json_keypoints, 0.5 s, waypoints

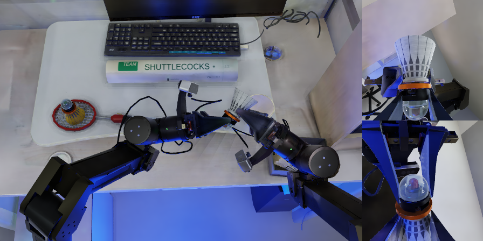R 326 -134 292, 53 79 30, -58 8 81, 35. L 311 -104 276, -3 -95 32, -42 30 86, 32. Camera 14 5 909, 43 -2 -90, -5 -100 -1
{"right": {"points": [262.6, -229.5, 255.4, 342.1, -136.5, 269.6, 310.3, -132.4, 314.2]}, "left": {"points": [315.2, 9.9, 237.9, 300.2, -95.8, 298.4, 321.7, -111.6, 254.0]}}

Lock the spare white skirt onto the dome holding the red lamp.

{"right": {"points": [259.4, -225.6, 251.6, 328.6, -131.1, 279.5, 317.1, -129.6, 295.8]}, "left": {"points": [320.5, 5.8, 241.7, 312.1, -105.1, 287.9, 320.6, -111.1, 270.8]}}
